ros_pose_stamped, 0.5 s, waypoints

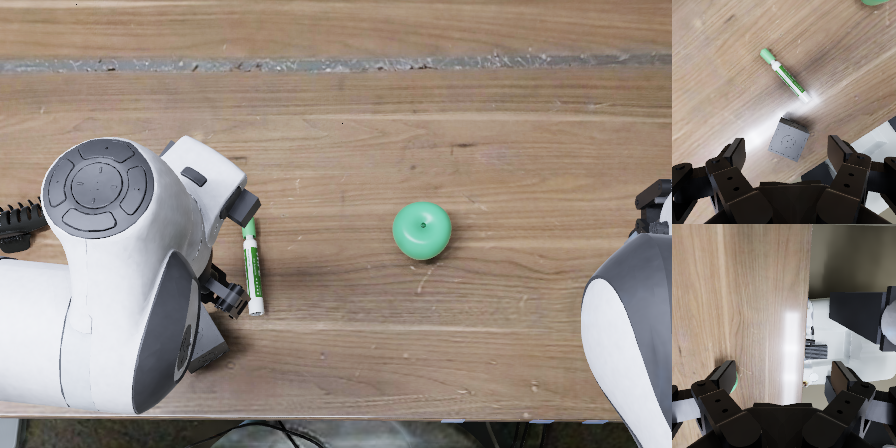R 325 -259 306, -1 1 -100, -100 3 1, 85. L 394 141 187, 12 -2 -99, -59 -81 -5, 72. Camera 148 8 1008, 34 -1 -94, -4 -100 0
right_pose: {position: {x: 0.3251, y: -0.2586, z: 0.3062}, orientation: {x: 0.698, y: -0.716, z: -0.007, w: 0.002}}
right_gripper: {position: 0.0849}
left_pose: {position: {x: 0.3944, y: 0.1412, z: 0.1871}, orientation: {x: -0.948, y: 0.311, z: -0.058, w: 0.008}}
left_gripper: {position: 0.0721}

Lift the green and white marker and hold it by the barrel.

left_pose: {position: {x: 0.4297, y: 0.0972, z: 0.1064}, orientation: {x: -0.994, y: 0.075, z: -0.076, w: -0.001}}
left_gripper: {position: 0.0720}
